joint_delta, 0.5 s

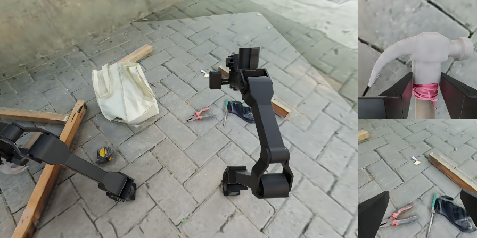R joints 0 69 75 -45 0 -1, 351 -211 282, 78 0 -63, 1 -100 2, 86. L joints 69 127 113 -69 -14 -92, 128 651 85, -18 18 -97, 33 94 11, 27. Camera -172 18 827, 53 -3 -85, -5 -100 1

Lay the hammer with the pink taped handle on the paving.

L515549508548506521473
